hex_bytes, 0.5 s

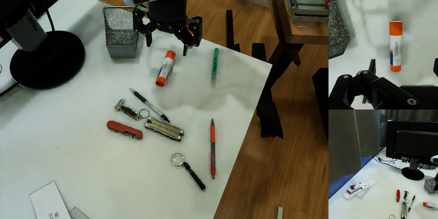R 7 451 396, 1 100 1, 94 -1 -33, 87. Camera 544, 0 89 46, 100 0 0

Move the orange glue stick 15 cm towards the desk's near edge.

8058017FB8088037FC022
